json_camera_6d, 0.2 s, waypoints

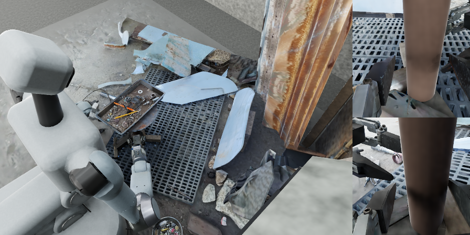R -243 89 1615, -21 -61 76, 98 -16 14, 59. L -273 58 1617, 93 36 6, -26 77 -59, 59. Camera 1466, 2 -60 -80
{"right": {"position": [-0.243, 0.089, 1.615], "rotation": [-0.040, -0.776, -0.630, 0.976, -0.164, 0.140], "gripper": 0.059}, "left": {"position": [-0.273, 0.058, 1.617], "rotation": [0.261, -0.530, -0.807, -0.256, 0.768, -0.587], "gripper": 0.059}}

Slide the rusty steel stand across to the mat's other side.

{"right": {"position": [-0.230, 0.125, 1.609], "rotation": [-0.043, -0.801, -0.597, 0.978, -0.155, 0.137], "gripper": 0.065}, "left": {"position": [-0.290, 0.051, 1.613], "rotation": [0.252, -0.528, -0.811, -0.257, 0.771, -0.583], "gripper": 0.065}}
